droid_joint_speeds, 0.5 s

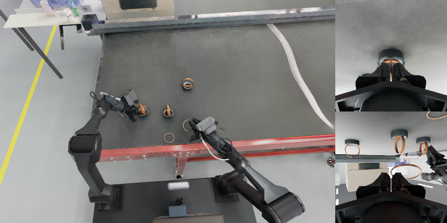R joints 20 56 -17 -35 -17 32, 270 -153 142, 83 45 -33, -47 88 3, 2. L joints -1 111 -78 -40 52 86, 416 128 50, 21 -53 -82, 93 37 0, 2. Camera -96 -6 936, 48 -3 -87, -11 -99 -2

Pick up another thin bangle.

[0.04, 0.02, 0.14, -0.16, -0.43, 0.16, 1.00, 0.01, 0.00, 0.02, -0.03, 0.01, 0.03, 0.77]
